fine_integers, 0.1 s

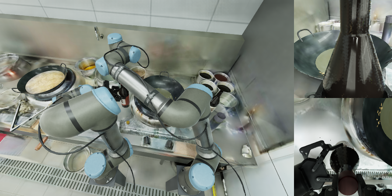R 502 231 413, 0 0 -100, -3 -100 0, 30. L 504 227 284, 29 -89 -34, -95 -31 0, 75. Camera -109 11 1011, 63 4 -77, 9 -100 2
50210,23051,41283,31405,-529,33,3000,50426,22661,28417,17260,-12580,12060,7470

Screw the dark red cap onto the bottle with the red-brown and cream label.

50196,23114,41209,31281,-2704,22,36,50414,22667,28399,17262,-12570,12065,3598
